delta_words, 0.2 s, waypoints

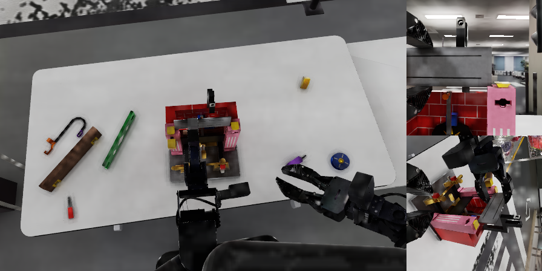R 203 710 161, -74 47 49, 55 -1 84, 22. L -27 706 297, -8 0 100, 0 100 0, 58. Camera 925, 0 93 36, 100 0 0

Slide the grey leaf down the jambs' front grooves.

R right 0 tipaway 0 open 1 L right 1 down 8 near 1 tipaway 0 close 41
